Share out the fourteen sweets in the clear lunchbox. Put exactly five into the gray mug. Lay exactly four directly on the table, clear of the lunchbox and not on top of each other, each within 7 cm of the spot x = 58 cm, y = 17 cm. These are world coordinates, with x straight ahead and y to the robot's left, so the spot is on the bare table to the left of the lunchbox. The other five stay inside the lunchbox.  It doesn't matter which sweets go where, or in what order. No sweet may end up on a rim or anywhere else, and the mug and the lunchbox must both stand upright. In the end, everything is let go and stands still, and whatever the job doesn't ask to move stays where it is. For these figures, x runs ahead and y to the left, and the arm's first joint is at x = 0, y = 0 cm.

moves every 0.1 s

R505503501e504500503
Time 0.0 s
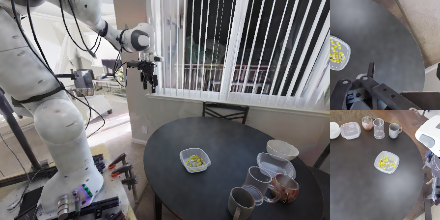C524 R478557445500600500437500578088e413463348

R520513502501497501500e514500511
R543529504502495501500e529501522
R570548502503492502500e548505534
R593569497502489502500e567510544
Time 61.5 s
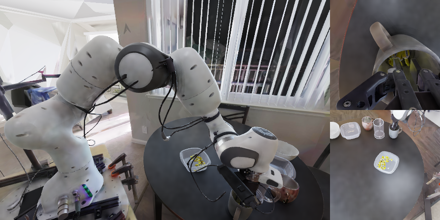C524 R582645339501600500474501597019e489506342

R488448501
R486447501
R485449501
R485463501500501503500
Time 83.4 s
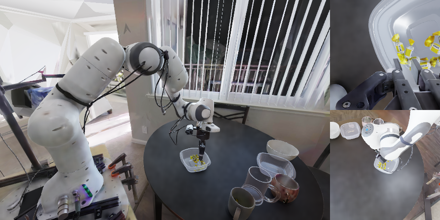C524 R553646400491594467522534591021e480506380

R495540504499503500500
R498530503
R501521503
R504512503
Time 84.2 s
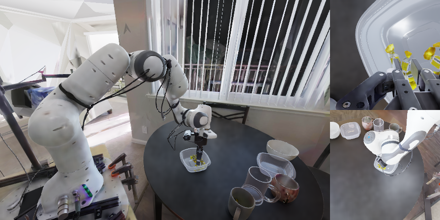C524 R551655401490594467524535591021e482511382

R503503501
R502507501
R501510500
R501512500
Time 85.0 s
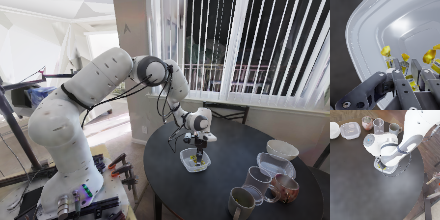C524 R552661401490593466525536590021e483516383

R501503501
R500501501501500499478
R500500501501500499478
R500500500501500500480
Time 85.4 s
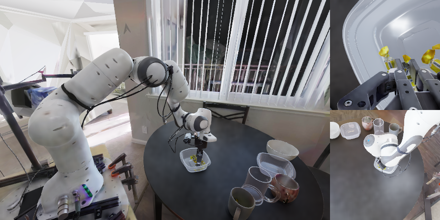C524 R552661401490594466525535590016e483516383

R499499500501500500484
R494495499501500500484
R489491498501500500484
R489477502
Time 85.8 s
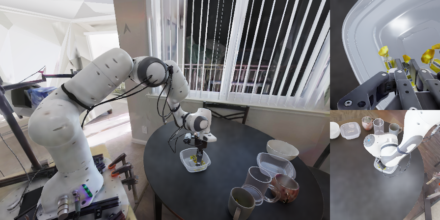C524 R552661401491594466525535590016e483516383

R489463506
R491451509507500499490
R491444508513500497490
R489442504518500497490
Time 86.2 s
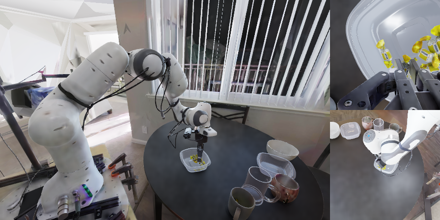C524 R554651405495596472527528592016e480508381

R486442499521499497490
R485443495522499497490
R484444494523498496490
R483458495517498498490
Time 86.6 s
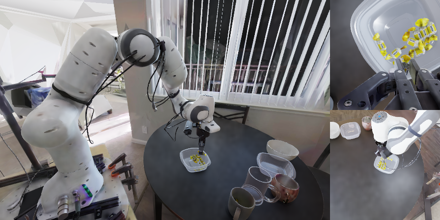C524 R555638406499600493528507596016e477496371

R482472495510498499490
R485486499505497500490
R489495504503497501490
R493499506502497501490
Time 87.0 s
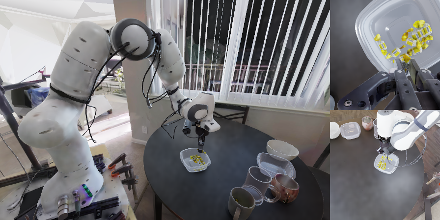C524 R553634405500600498528502596016e475491367

R498500505502498501490
R501502504
R501502504
R501502504
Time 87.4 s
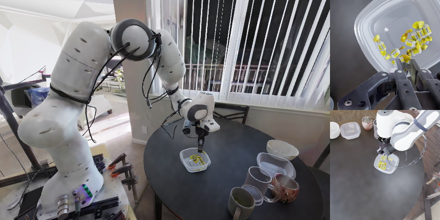C524 R553634405500600498528502596016e475491367

R501501504
R501500503
R501499503
R500499502
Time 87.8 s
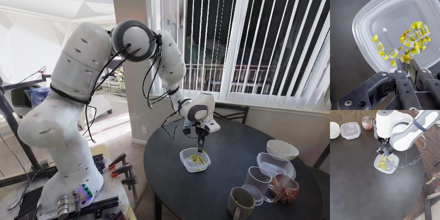C524 R553635406500600499527501596016e475492367

hold
hold
hold
hold
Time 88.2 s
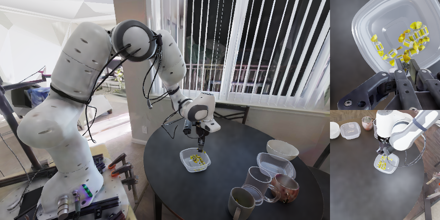C524 R553634406500600500526500596016e475492366

hold
hold
R490501509500496500490
R481501518500492500490
R472502527500488500490
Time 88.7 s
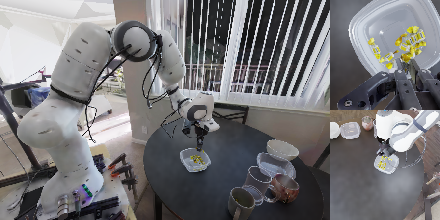C524 R551635410499600501522500597016e475492367

R466502531499485499490
R464501531499484499490
R463500530498484498490
R463498528498484498490
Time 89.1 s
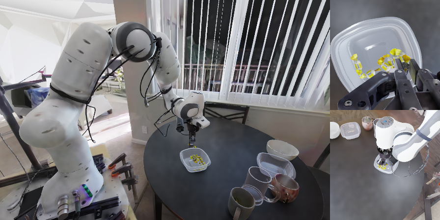C524 R541637421498600501507499600016e474492371

R464497527498483498490
R473495517498487498490
R473494517498487497490
R472494518498486497490
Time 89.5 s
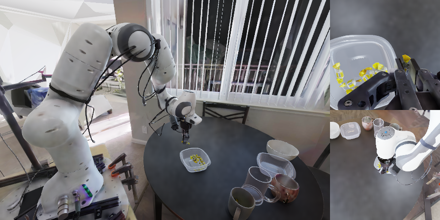C524 R532638430498600501493499600016e472492374

R467494522499485497490
R473493516499488498490
R472493517498488498490
R472494518498486498490
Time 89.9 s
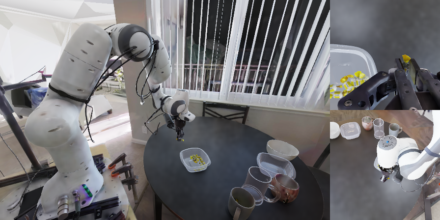C524 R524639439498600501481499598016e470491377

R468494522498485497490
R474494517498488497490
R473495518498487497490
R472496519499486498490
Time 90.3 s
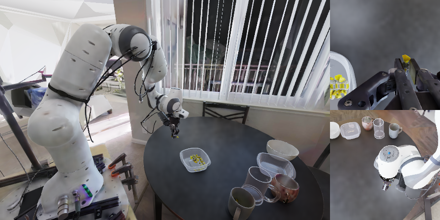C524 R515639447498600500468499595015e467491380

R469496523499485498490
R476497517499488498490
R476502518499488498490
R475508520498486498490
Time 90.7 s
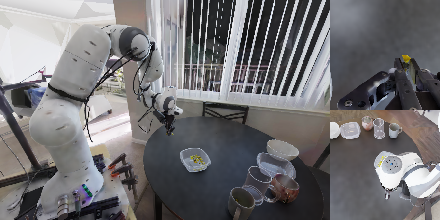C524 R507638454498600501456498590015e465492383

R477511520498486498490
R482524518499490498490
R490535516499495498490
R498532510499497498490
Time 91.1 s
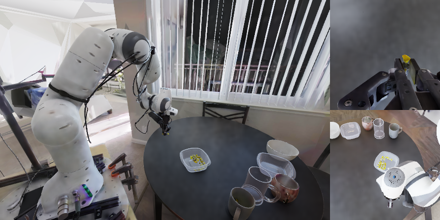C524 R499644460497600500448498585015e465495388

R505535506
R509536504499500497490
R509533502499501496490
R507531501499501496490
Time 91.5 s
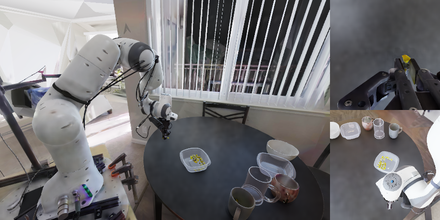C524 R500654461497600500447498585015e468502391

R504524500499501497490
R503518500499501497490
R504510500499501497490
R505505500499501496490
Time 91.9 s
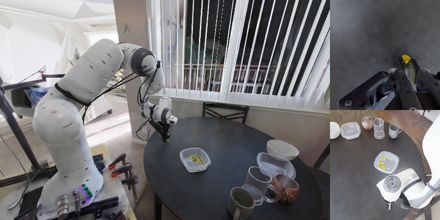C524 R500659461497600500447498585015e470506393

R505502500499501496514
R505501500499501496506
R504501499499501497506
R504501499499501497500
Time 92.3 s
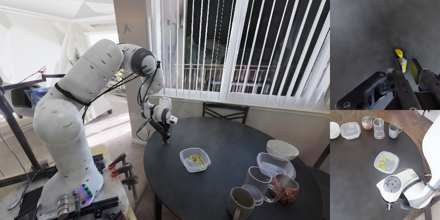C524 R500659461498600500447499585021e469506394

R499497493
R493493487
R491479487
R491464486
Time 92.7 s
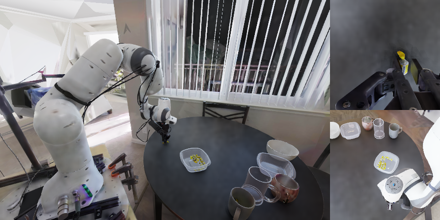C524 R500659460500600500448500585021e468505394

R494451489
R495443490
R493441488
R492442486497500502500
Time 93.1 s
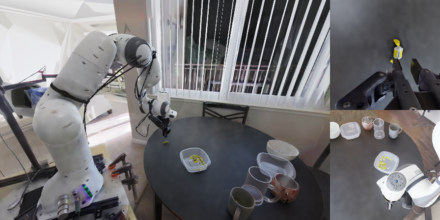C524 R501646461502600502448500585021e465497390

R490457485497500502500
R490472485497499502500
R490487487498499503500
R492497490498499504500
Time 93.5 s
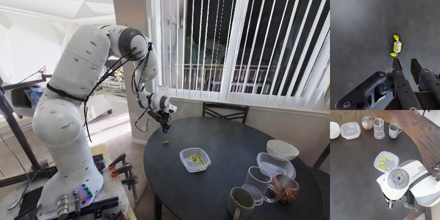C524 R501638461503600501448501585021e462491387

R494500493498500504500
R497501496498499503500
R498503499498499503500
R498503499498499503500
R498502499498499503500
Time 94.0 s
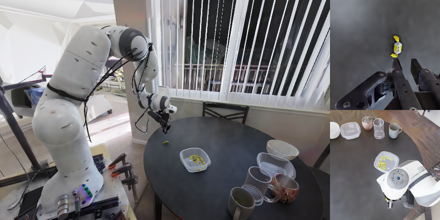C524 R501639460503600501448501586021e463492387

R498501498498499503500
R497500497498499503500
R497500497498499503500
R497499497498499503500
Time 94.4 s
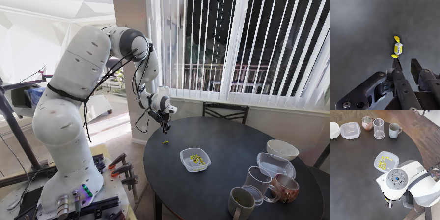C524 R501640460502600500448501586021e463492387

R497499498
R498499499
hold
hold
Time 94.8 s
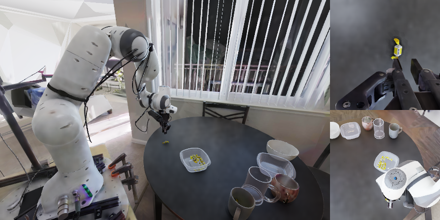C524 R500639460500600499447501585021e463492387

hold
hold
hold
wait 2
R518503486498503499500e503502498
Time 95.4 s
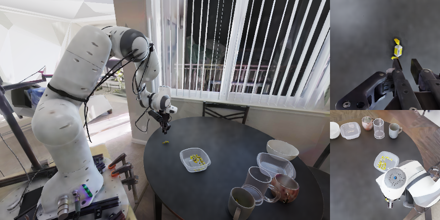C524 R500639459500600499448501585021e464492386

R563511445491511496500e513507494
R615516389483521492500e524513488
R601514403485518493500e522513489
R614511373481522492500e527517486
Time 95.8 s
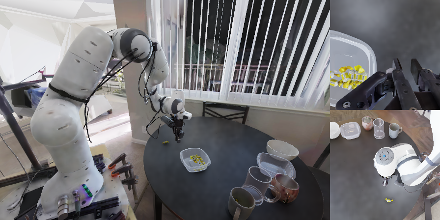C524 R527642432503599485464515592021e469494383

R572507415487514494500e517513493
R575501399484516493500e516513493
R560497412485513493500e512511495
R542495439488509494500e508508498
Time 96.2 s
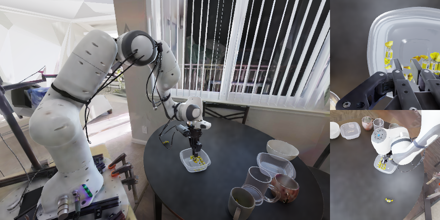C524 R547643405503596472478528593021e474497379

R524496470493505496500
R509498493496502497500
R504498502497501497500
R503498502497501497500
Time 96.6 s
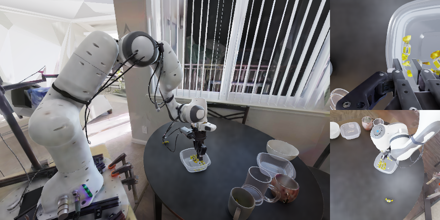C524 R552643397504595468482533593021e475498378

R503498501498501497500
R503499499498500498500
R503499498
R502499497
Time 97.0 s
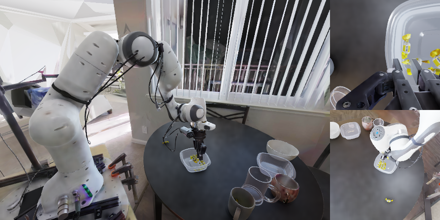C524 R552643398505594466483534592021e475498379

R502500498
hold
hold
hold
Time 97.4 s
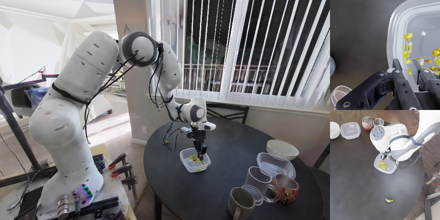C524 R553643397505594466483535592021e475499379

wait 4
R498514500
R497529500500499500500
R495537500500498499500
R495541501501497499500
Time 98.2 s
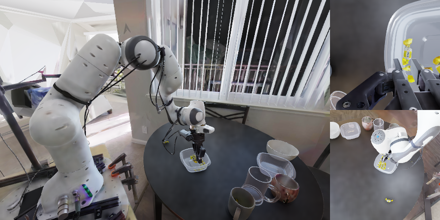C524 R551649396505593464482536591021e476502381

R497533501502498499500
R499522502
R503511502502499498500
R504503503502499498500
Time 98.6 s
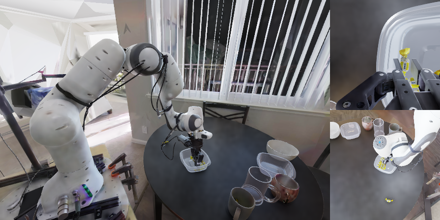C524 R549656396505593464480536591021e478506382

R504500504502500498500
R503500504502500498500
R502500503
R502501503
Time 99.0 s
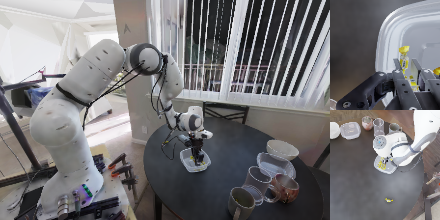C524 R550656397506593465481536591021e479506383

R501505502
R500509501
R499512500
R499514500
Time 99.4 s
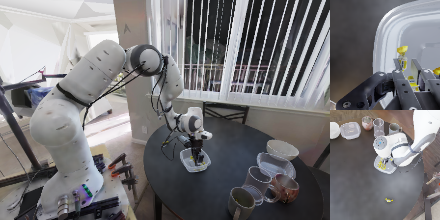C524 R550657397506594466481535592021e479507383

R500512500
R501510500
R501507501
R502504501
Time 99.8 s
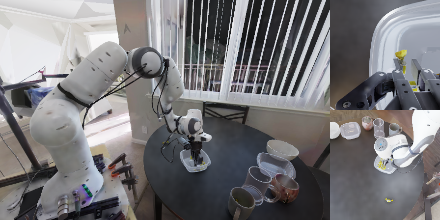C524 R550661396506594466481535592021e480509383

R502503501500500499478
R502502501500500499478
R501501501500500500481
R500502502501500500489
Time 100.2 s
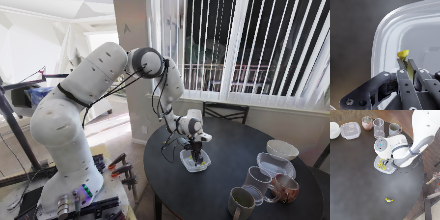C524 R550661396507593465481535592011e480509384

R494498501501500500489
R488494500501500500489
R486480504
R484466508
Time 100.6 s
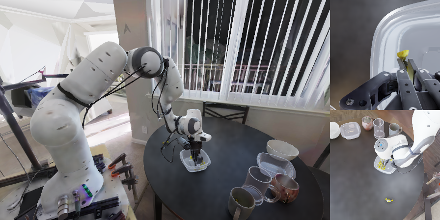C524 R550660397507594465481535592011e479509384

R485453510507500502490
R486445509513500504490
R486441503519500506490
R487441497522500507490
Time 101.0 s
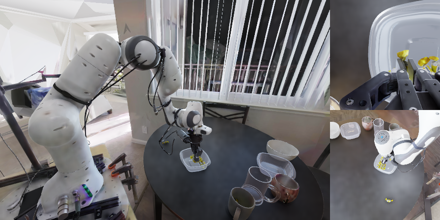C524 R549648402506597476481524595011e476499377

R488442493523499506490
R487443493524499506490
R486458496517498504490
R486472497510498503490
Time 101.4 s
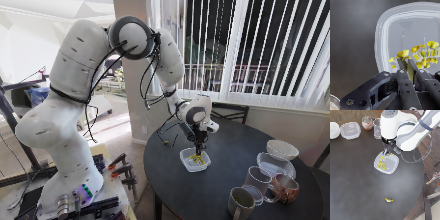C524 R550635400501600496482504598011e475490364

R488487501505497502490
R490496505503498501490
R494500506503498501490
R498501504502498501490
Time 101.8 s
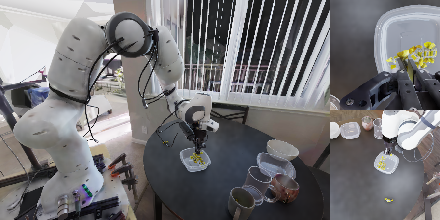C524 R549634401501600498481502598011e474488362

R501502504
R501502504
R501501504
R501500504
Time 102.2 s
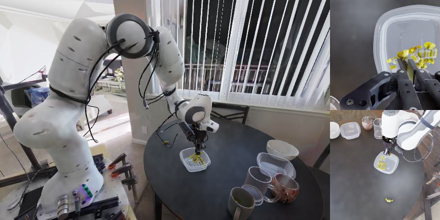C524 R549635401500600498481502598011e474489362

R501499503
R501499503
R500499503
R500499503
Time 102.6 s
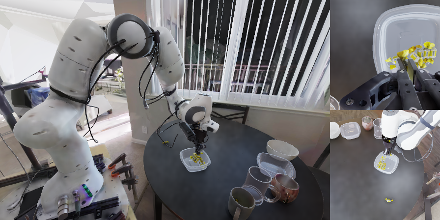C524 R549635401500600498480502598011e474489362

R499499502
hold
hold
hold
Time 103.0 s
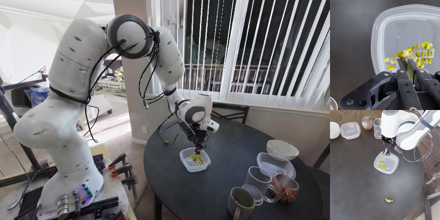C524 R549634402500600499479501598011e474489362

hold
hold
R494501511
R489501523500498500490
R483502535500497500490
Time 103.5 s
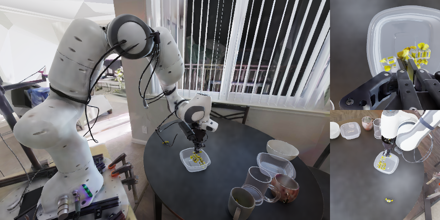C524 R548634404500600500478500598011e474489362

R480503542500497500490
R479503545499497500490
R479504545499498499490
R481504544499498499490
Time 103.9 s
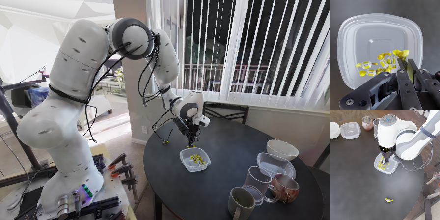C524 R540635419499600501472499596011e473490368

R482504543498498499490
R488503531
R488503530498499499490
R487503532498498499490
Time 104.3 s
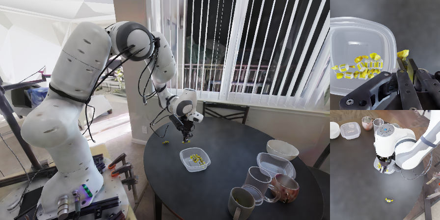C524 R535636431499600502469498595011e472491373

R485504536498498499490
R488503529497498499490
R487504531497498499490
R486504532496498499490
